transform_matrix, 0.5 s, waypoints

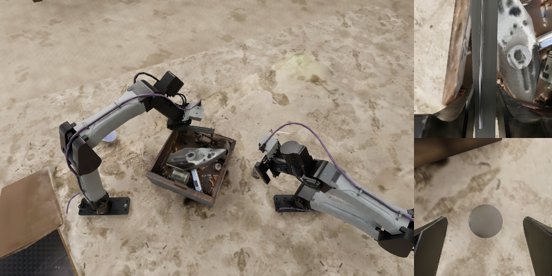R 135 -241 120, 49 58 -65, 77 -64 0, 86. L 264 55 189, -11 -60 -79, -98 18 -1, 22. Camera -157 -30 919, 46 0 -89, -1 -100 -1
right matrix: 0.412 0.770 0.487 0.135 0.503 -0.638 0.583 -0.241 0.760 0.005 -0.650 0.120; gripper: 0.086
left matrix: -0.146 -0.984 -0.105 0.264 -0.780 0.180 -0.600 0.055 0.609 -0.006 -0.793 0.189; gripper: 0.022

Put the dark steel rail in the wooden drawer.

right matrix: 0.404 0.770 0.494 0.137 0.489 -0.638 0.595 -0.240 0.773 0.001 -0.634 0.113; gripper: 0.087
left matrix: -0.164 -0.981 -0.106 0.277 -0.762 0.194 -0.618 0.048 0.626 -0.021 -0.779 0.119; gripper: 0.000
